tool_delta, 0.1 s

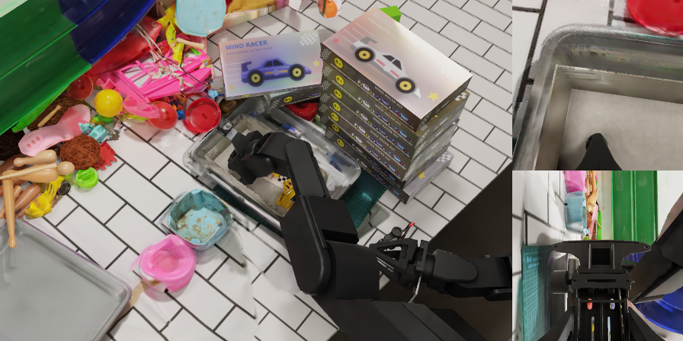R 224 1067 445, -95 0 31, 0 -100 0, 35. L -54 1123 685, -54 77 34, 53 -1 85, 0. Camera 1151, 0 86 51, 100 0 0

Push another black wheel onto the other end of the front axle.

R500500500500500500465 L510497492506512494528
